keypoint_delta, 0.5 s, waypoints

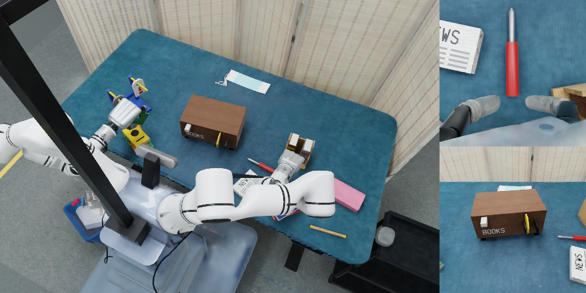R 237 1103 582, -29 94 18, 53 0 85, 29, tips -2 94 123, -15 119 150, -15 87 76, -34 79 72, -51 80 66. L -307 1006 749, 33 86 40, 55 -52 65, 53, tips 4 85 132, 20 132 151, 21 87 84, 37 78 73, 54 80 67. Camera 1155, 1 85 53, 100 -1 0

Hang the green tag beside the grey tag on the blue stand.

R500500500497500495503500505t500500500i500499500 L457498532484536438540479507t500500500
